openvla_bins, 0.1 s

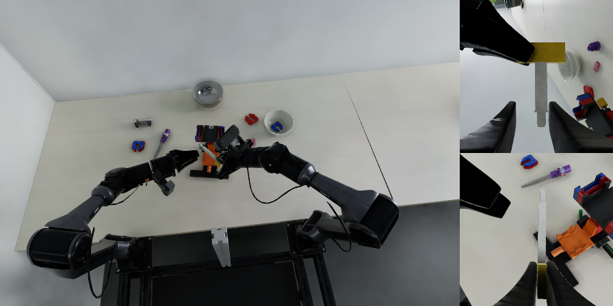R -27 18 839, -62 4 79, 59 -64 49, 6. L -117 12 831, 88 -29 38, -26 37 89, 28. Camera 998, -1 -47 -88

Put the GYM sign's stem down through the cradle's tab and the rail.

127 126 131 117 129 138 0 128 127 126 127 130 126 73
